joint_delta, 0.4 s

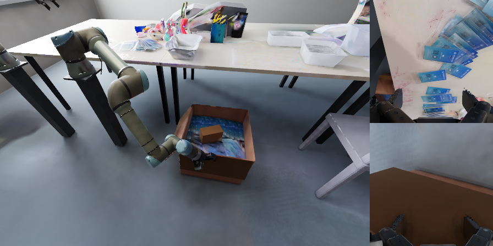R joints -32 21 22 -150 -60 -127, -223 -1167 -435, 29 -48 -83, -11 85 -52, 87. L joints 63 -100 119 -128 -121 56, 416 93 274, 3 -57 -82, 100 6 0, 87. Camera -739 -1131 450, 68 15 -72, 20 -98 -2

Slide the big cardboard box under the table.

R507486525487501503501 L500500500500500500499
